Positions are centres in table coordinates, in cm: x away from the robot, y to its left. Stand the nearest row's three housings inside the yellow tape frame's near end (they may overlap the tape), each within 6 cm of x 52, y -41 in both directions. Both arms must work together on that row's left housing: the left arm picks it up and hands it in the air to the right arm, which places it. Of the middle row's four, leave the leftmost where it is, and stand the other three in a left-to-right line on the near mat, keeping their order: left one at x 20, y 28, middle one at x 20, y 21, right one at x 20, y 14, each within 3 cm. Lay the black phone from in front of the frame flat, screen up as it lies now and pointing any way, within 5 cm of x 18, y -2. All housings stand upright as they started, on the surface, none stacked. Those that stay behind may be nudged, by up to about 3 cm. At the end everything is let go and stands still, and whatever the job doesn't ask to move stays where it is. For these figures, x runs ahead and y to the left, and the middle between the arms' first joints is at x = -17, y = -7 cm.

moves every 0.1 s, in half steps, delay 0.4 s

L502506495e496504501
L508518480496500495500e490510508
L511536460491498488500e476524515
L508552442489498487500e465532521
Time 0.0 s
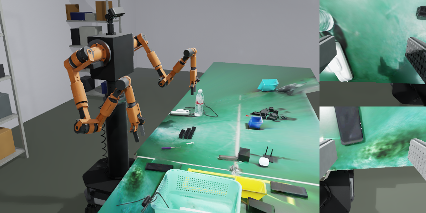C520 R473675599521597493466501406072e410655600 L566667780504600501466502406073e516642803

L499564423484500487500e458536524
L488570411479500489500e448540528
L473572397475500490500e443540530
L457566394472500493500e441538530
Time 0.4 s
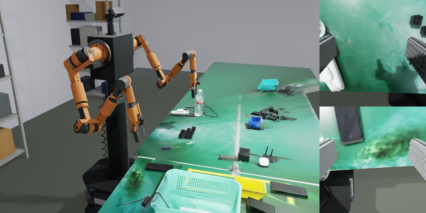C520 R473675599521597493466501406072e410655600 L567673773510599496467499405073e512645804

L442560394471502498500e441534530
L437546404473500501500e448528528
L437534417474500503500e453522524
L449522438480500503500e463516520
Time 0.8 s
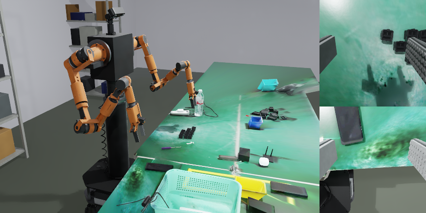C520 R473675599521597493466501406072e410655600 L564688752519596479468486406073e502653810

L469512467490500502500e481508511
L488504490e493502505
hold
hold
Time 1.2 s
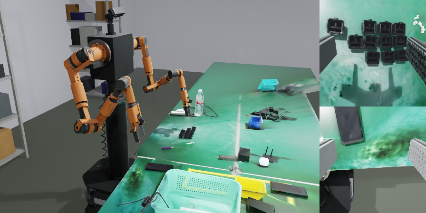C520 R473675599521597493466501406072e410655600 L552697732518590460468467411073e491659815

hold
hold
L500510506507502502487
L498520511513502506487
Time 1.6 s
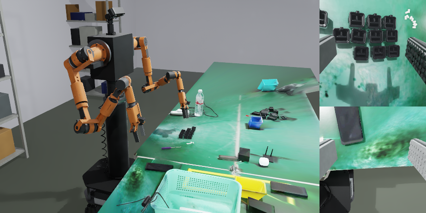C520 R473675599521597493466501406072e410655600 L548699729518589458468464412073e489660816

L499522513515502507490
L500518511514502503500
L500520511514502503488
L499522513515504505488
L499522513515504507491
L500518511513502506500
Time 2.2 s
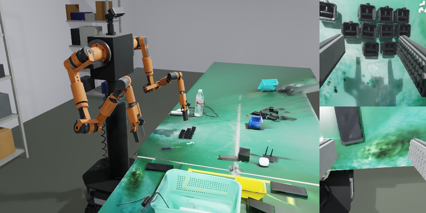C520 R473675599521597493466501406072e410655600 L548703732513593467468472409058e493658814

L500518511512502504489
L499522513515502505489
L499522513517502505491
L499518509514502503500
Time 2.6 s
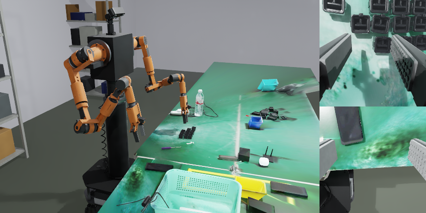C520 R473675599521597493466501406072e410655600 L548708735509597477468481407045e497656810

L499518509513504506488
L499522513515504507488
L499524515517502505491
L498520511512502504500
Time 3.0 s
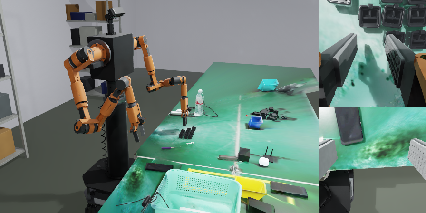C520 R473675599521597493466501406072e410655600 L547713737505599487466489406032e499655807

L499520503505502502500
L499524498
L499514498
L497512492
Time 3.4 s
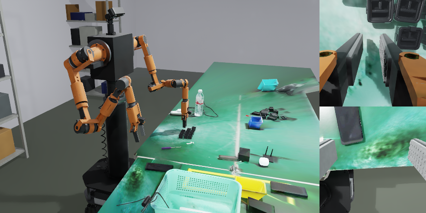C520 R473675599521597493466501406072e410655600 L546718740500600498465498406019e502653803

L495518487
L497514491
L494504485
L492500477
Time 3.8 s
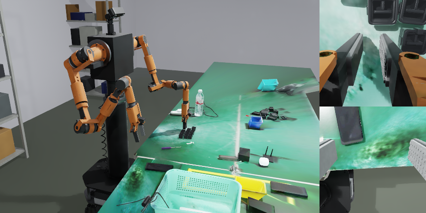C520 R473675599521597493466501406072e410655600 L547721740500600499465500406019e503653802

L490500474
L490500474
L490498474
L490498474
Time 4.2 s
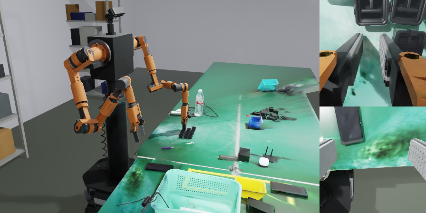C520 R473675599521597493466501406072e410655600 L545723737500600500464500407019e502653800

L490500474
L493500481
L493498481
L491498476
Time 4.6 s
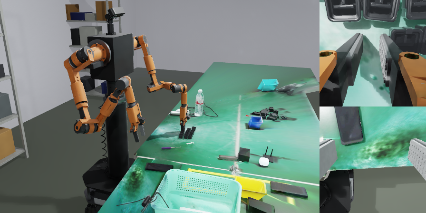C520 R473675599521597493466501406072e410655600 L542724731499600500464500407019e501653795

L490500474
L490500474
L490500474
L490498474e512488487
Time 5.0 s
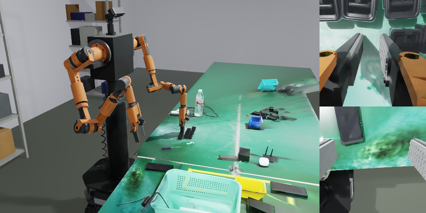C520 R473675599521597493466501406072e410655600 L541724727500600500464500407019e500652792

L490498474e515488488
L496500482
L504498505500500500515
L511496519500500500515
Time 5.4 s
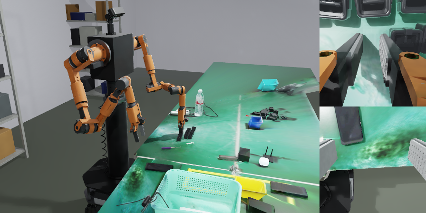C520 R473675599521597493466501406072e410655600 L538723720500600500464500407019e500651787

L512498521500500500511
L510498522e517496524
L509498520e517496524
L512500521
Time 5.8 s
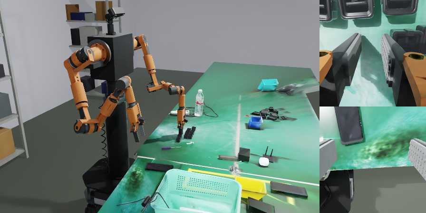C520 R473675599521597493466501406072e410655600 L538723719500600499464499407027e502650787

L508500516
L505498509
L506490511498500494523
L507480514495498487523
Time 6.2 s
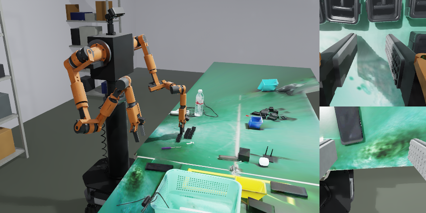C520 R473675599521597493466501406072e410655600 L540723724500600500464500407033e504650791

L508478516494498485516
L508480516495500487500
L508480516495500487500
L503490509497500492500
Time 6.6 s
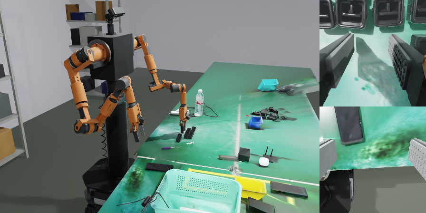C520 R473675599521597493466501406072e410655600 L542720725503600498464499407045e504650794

hold
hold
hold
L499512503505500507500
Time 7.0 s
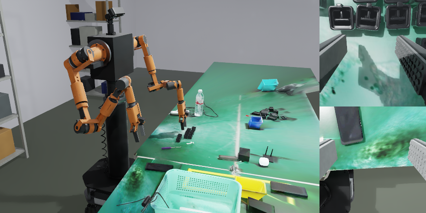C520 R473675599521597493466501406072e410655600 L544716728513599494465499406054e502653801

L495524504507500514500
L494526502507500519500
L496524501504500518500
L504520499502500510500
L511520496
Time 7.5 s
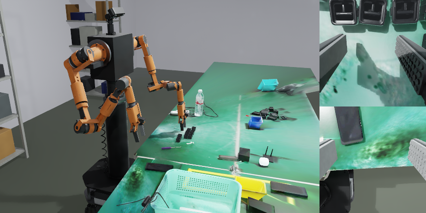C520 R473675599521597493466501406072e410655600 L543720730508600498465500406054e503652800

L519510493
L521500492
L521498492
L516500492
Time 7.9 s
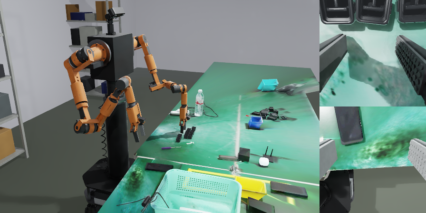C520 R473675599521597493466501406072e410655600 L543724730500600500465500406054e505650796

L509500495500500500467
L504498499500500500467
L500500500500500500476
L500500500500500500493
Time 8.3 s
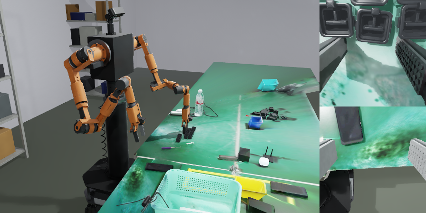C520 R473675599521597493466501406072e410655600 L547725729500600500465500406054e507648794

L500500500500500500493
L500500500500500500493
L492492503
L485482506
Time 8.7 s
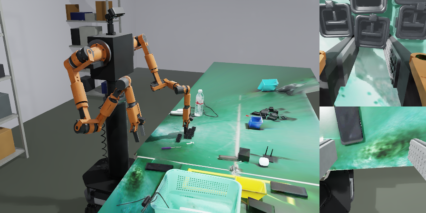C520 R473675599521597493466501406072e410655600 L548725728500600500465500406029e508648794

L484478508
L482482509
L483482506
L483480506
L487486505
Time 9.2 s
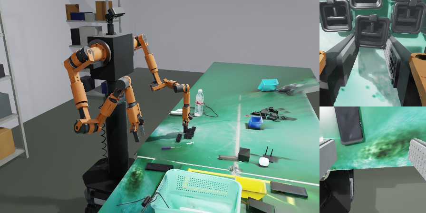C520 R473675599521597493466501406072e410655600 L546722728500600499465499406029e507648794

L494496502
hold
hold
hold
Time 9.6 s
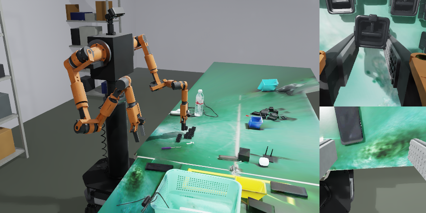C520 R473675599521597493466501406072e410655600 L543718729500600499465499406029e506649796

L498502511e493506511
L491508544498498501490e482518537
L482514583499498503490e464530569
L477514617500500504490e451534593
L475508639e441532607
L474502648502498499490e436524611
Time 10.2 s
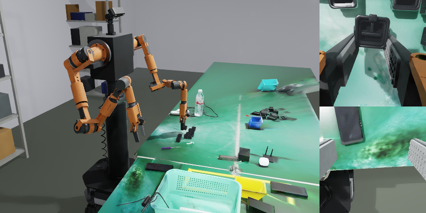C520 R473675599521597493466501406072e410655600 L542718732500600499465499406029e504651799

L473494636503498497490e439514601
L479490610e451506580
L487490569503502497490e471502549
L495496527e488500519
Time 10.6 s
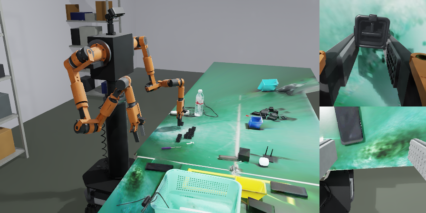C520 R473675599521597493466501406072e410655600 L537719757498600498465497406029e495657817

L498500505
hold
hold
hold
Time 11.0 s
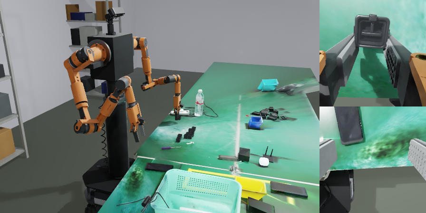C520 R473675599521597493466501406072e410655600 L534717778501600500466501406029e486659832

L502512499
L500524500
L498528501
L500526500
L500514500
L500510500
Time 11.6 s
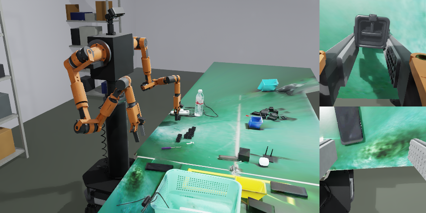C520 R473675599521597493466501406072e410655600 L534719777501600500466500406029e485659833

L500512500
L498508501500500500528
L500502500500500500528
L500500500500500500522
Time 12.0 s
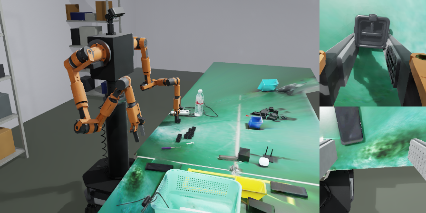C520 R473675599521597493466501406072e410655600 L534723778501600500466500406029e484659833

L500498500500500500506
L500486500
L500476500
L500472500
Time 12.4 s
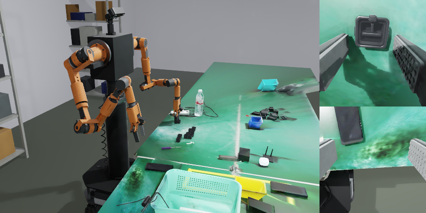C520 R473675599521597493466501406072e410655600 L534725778501600500466500406052e483659833

L500472500
L500472500
L500472500
L502482499
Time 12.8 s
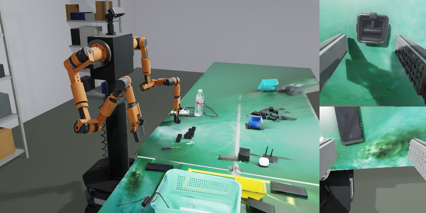C520 R473675599521597493466501406072e410655600 L533722778501600501466501406055e484659833

L502494499e497504491
Le493504492
hold
hold
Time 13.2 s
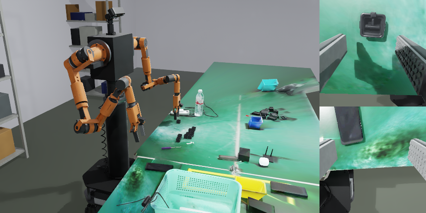C520 R473675599521597493466501406072e410655600 L533716778501600501466501406055e486659832

hold
R507506502e503500503
R522524509501500504500e510502511
R541546519503500509500e523504521
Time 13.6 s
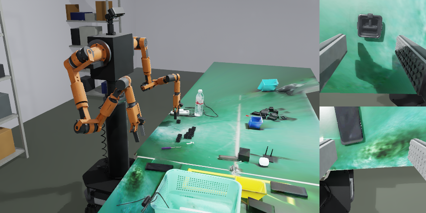C520 R473675599521597493466501406072e410655600 L533715777500600500465500406055e485659831

R555568529505498513500e530506529
R562584535501496515500e535506536
R561598537495494517500e539506541
R556606537490492519500e539504543
R546602532487490517500e539502541
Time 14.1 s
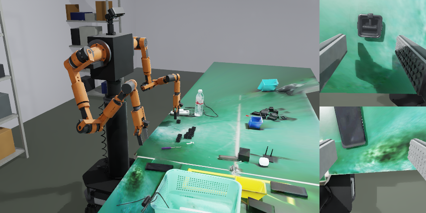C520 R481684602515599495466500406072e414656604 L533715777500600500465500406055e485659831

R535596525485488516500e533500539
R526578518484488514500e529498532
R517558513487490511500e524498523
R510532505491494505500e512500515
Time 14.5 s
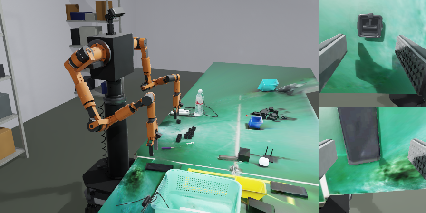C520 R492704608504599490471492405072e420657611 L533715777500600500465500406055e485659831

R503512503e502500506
hold
hold
hold
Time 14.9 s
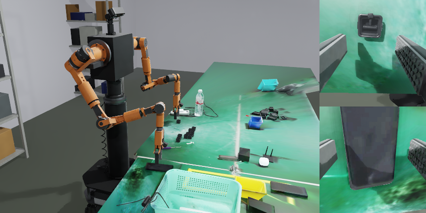C520 R496719611496598480480479404072e426656617 L533715777500600500465500406055e485659831

hold
R501510502
R500522506
R500524504
R500524500
R499520492
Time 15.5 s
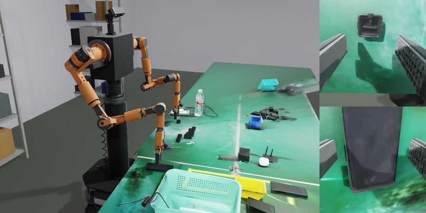C520 R497720611496598479480478404072e426657618 L533715777500600500465500406055e485659831

R498514488
R496506482504500499500
R495502481506500498500
R496506484514502497500
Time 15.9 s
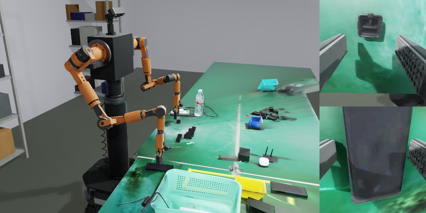C520 R498724612496598479480479404072e426657618 L533715777500600500465500406055e485659831

R497508491520502497500
R497508491522500496500
R499508492524500495500
R498504494514502497490
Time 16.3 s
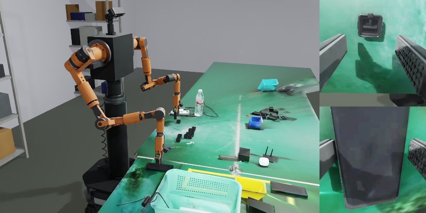C520 R497726610497599483480483403072e424657616 L533715777500600500465500406055e485659831

R499500496502500499490
R499500498500500500492
R500500500500500500493
R500500500500500500493
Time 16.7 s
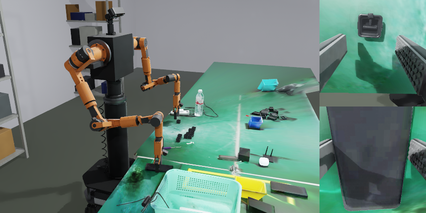C520 R497728608500600499480499402071e421657612 L533715777500600500465500406055e485659831

hold
R500488500
R500476500
R500472500
R500472500
R500472500
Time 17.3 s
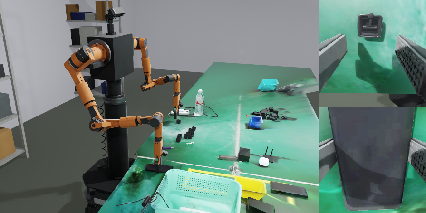C520 R496728608500600500480500402070e421657611 L533715777500600500465500406055e485659831

R500474500
R502472499
R502482499
R500494500
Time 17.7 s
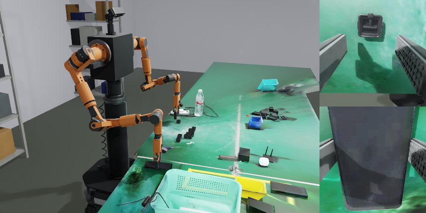C520 R496723608499600500480500402070e421656611 L533715777500600500465500406055e485659831

hold
hold
hold
R510504526502490499490e508500510
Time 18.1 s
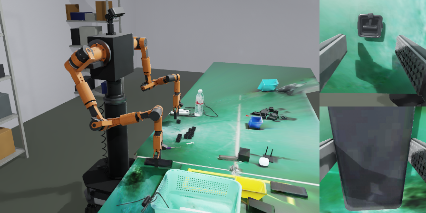C520 R496718608499600500480500402070e422656610 L533715777500600500465500406055e485659831

R530512598505466502490e531500538
R546516683510436503490e557498575
R552512750511412500490e572492603
R544500787508398499490e579480622
R525486783503392497490e576468630
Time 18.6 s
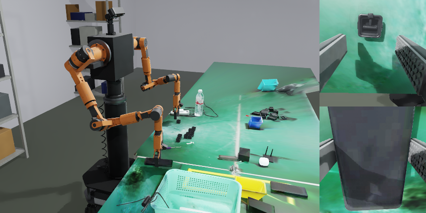C520 R497719612499600500486500401069e424655613 L533715777500600500465500406055e485659831

R507478762499394492490e563462630
R493474713495408491490e546460613
R489476655493430494490e534464588
R492484593496458495490e518476555
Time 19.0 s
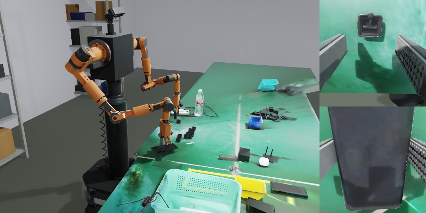C520 R506721665496600505553506415069e439652633 L533715777500600500465500406055e485659831

R497492533499484496490e505492519
R500500504
hold
hold
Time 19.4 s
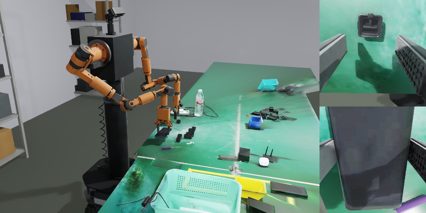C520 R505716706500600500593500462069e448645655 L533715777500600500465500406055e485659831

hold
R500512500
R500524500
R498528501
R498528501
R500526500
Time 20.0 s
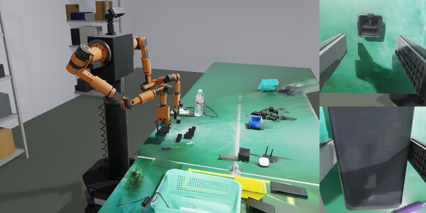C520 R505716708501600500594499466069e449644657 L533715777500600500465500406055e485659831

R500526500e505498492
R500528500e507498491
R500526500
R500514500
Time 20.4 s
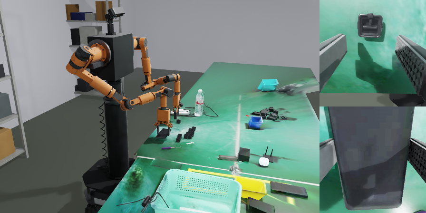C520 R506721708501600500594499466069e448645657 L533715777500600500465500406055e485659831

R500510500
R500512500
R500506500500500500514
hold
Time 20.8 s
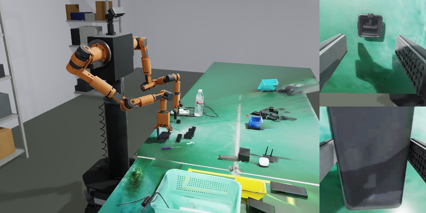C520 R505727707500600499594499466069e448645656 L533715777500600500465500406055e485659831

hold
hold
R500488500
R500476500
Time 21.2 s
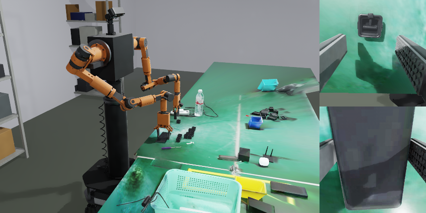C520 R506728708501600499594499467071e448645657 L533715777500600500465500406055e485659831

R500472500
R500484500
R500484500500500500484
R500476500500500500484
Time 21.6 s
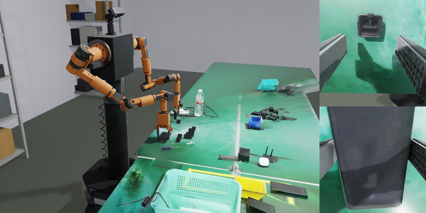C520 R506727708501600499594499466072e448645656 L533715777500600500465500406055e485659831

R500472500500500500488
R499482498e513492489
R502494499e509494490
hold
